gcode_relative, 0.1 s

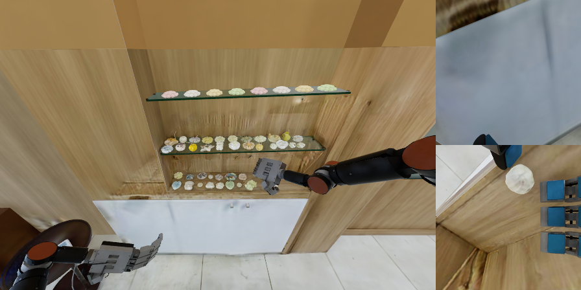R 673 -278 99, 18 -67 -72, -98 -21 -6, 38, tips -99 -62 138, -100 -113 136, -75 -130 133, -49 -147 130. L 462 429 -75, 89 27 -37, 28 -96 -4, 145, tips -105 36 147, -157 205 127, -127 222 126, -95 235 127. Base. Camera 122 1 691, 85 1 -53, 1 -100 -1

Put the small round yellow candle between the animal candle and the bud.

T1 G91 G1 X-6.9 Y6.0 Z8.3 A0.5 B-0.4 C-0.1 S41.7
T2 G91 G1 X0.0 Y0.0 Z0.0 A0.0 B0.0 C0.0 S144.5
